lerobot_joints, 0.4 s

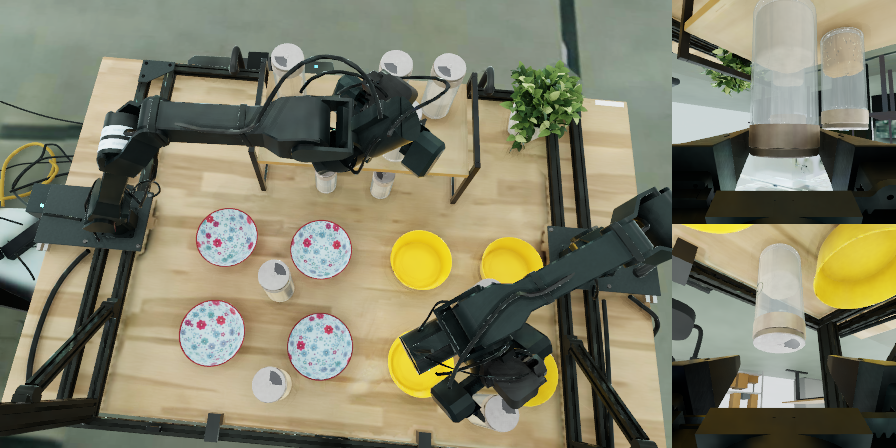R joints 33 105 81 -73 -47 -99, -272 -257 149, -58 -45 -68, 62 -79 0, 80. L joints 1 118 116 -39 -41 -31, 146 -74 276, 68 -53 -50, 61 80 -1, 55. Camera -272 15 926, 32 1 -95, 8 -100 2
{"right_j1.pos": 32.6, "right_j2.pos": 105.4, "right_j3.pos": 81.2, "right_j4.pos": -72.8, "right_j5.pos": -46.8, "right_j6.pos": -99.0, "right_grip.pos": 100, "left_j1.pos": 1.1, "left_j2.pos": 117.9, "left_j3.pos": 115.6, "left_j4.pos": -38.8, "left_j5.pos": -40.7, "left_j6.pos": -30.5, "left_grip.pos": 69}

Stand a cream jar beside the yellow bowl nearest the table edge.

{"right_j1.pos": 22.3, "right_j2.pos": 85.1, "right_j3.pos": 68.0, "right_j4.pos": -66.5, "right_j5.pos": -42.8, "right_j6.pos": -78.1, "right_grip.pos": 100, "left_j1.pos": -4.1, "left_j2.pos": 110.1, "left_j3.pos": 104.1, "left_j4.pos": -29.2, "left_j5.pos": -31.6, "left_j6.pos": -20.2, "left_grip.pos": 19}
